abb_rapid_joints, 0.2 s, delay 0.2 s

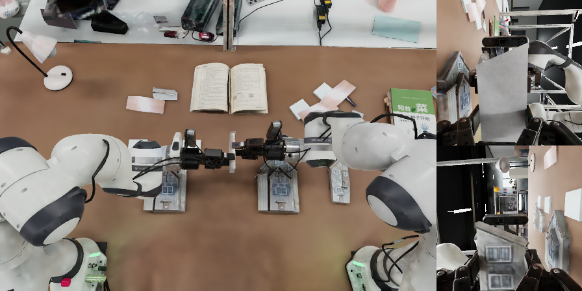R joints 49 28 -17 -135 124 91 -70, 374 -25 186, -2 100 4, 0 4 -100, 63. L joints -64 24 21 -137 -134 102 70, 333 -21 187, 2 -100 -5, 0 -5 100, 63. Camera 1 4 1129, 38 2 -93, 3 -100 -1
T_ROB_R: MoveAbsJ [49.4,27.8,-17.3,-134.9,124.5,90.8,-70.0], vmax, fine, tool0;
T_ROB_R: g_MoveTo 63.4;
T_ROB_L: MoveAbsJ [-64.4,23.9,21.1,-137.5,-133.8,101.9,69.6], vmax, fine, tool0;
T_ROB_L: g_MoveTo 62.7;

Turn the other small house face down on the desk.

T_ROB_R: MoveAbsJ [49.5,27.8,-17.5,-134.9,124.6,90.3,-69.9], vmax, fine, tool0;
T_ROB_R: g_MoveTo 87.2;
T_ROB_L: MoveAbsJ [-64.4,23.9,21.1,-137.5,-133.8,101.8,69.6], vmax, fine, tool0;
T_ROB_L: g_MoveTo 22.5;
